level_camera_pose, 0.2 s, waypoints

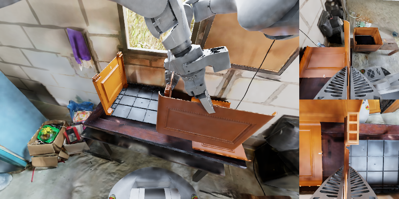R 117 421 528, -3 100 -4, -97 -2 24, 9. L 223 331 291, 55 82 -16, -24 -3 -97, 7. Base. Camera 641, 0 70 72, 100 0 0
R529605382497600496403498524009 L556583323555582484476497403007 B500500500

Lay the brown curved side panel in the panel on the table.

R529605382497600496403498524000 L558583322554583485476498403000
